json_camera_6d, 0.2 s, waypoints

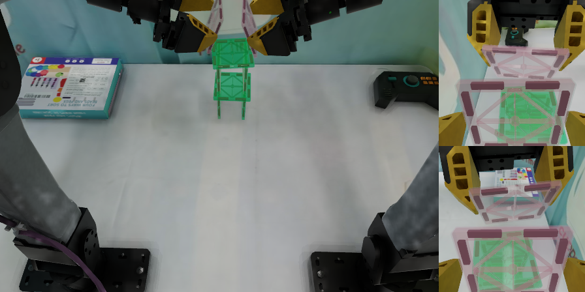R 60 -208 521, -91 14 39, 8 -86 50, 73. L -17 -214 523, 93 14 35, 5 87 -49, 73. Camera 548, -2 -53 -85
{"right": {"position": [0.060, -0.208, 0.521], "rotation": [-0.410, -0.483, -0.773, 0.079, -0.864, 0.498], "gripper": 0.073}, "left": {"position": [-0.017, -0.214, 0.523], "rotation": [0.371, -0.471, -0.801, 0.054, 0.872, -0.487], "gripper": 0.073}}

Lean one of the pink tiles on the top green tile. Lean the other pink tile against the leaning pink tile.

{"right": {"position": [0.053, -0.213, 0.509], "rotation": [-0.357, -0.468, -0.809, 0.055, -0.875, 0.482], "gripper": 0.032}, "left": {"position": [-0.010, -0.212, 0.512], "rotation": [0.322, -0.457, -0.829, 0.015, 0.878, -0.479], "gripper": 0.032}}
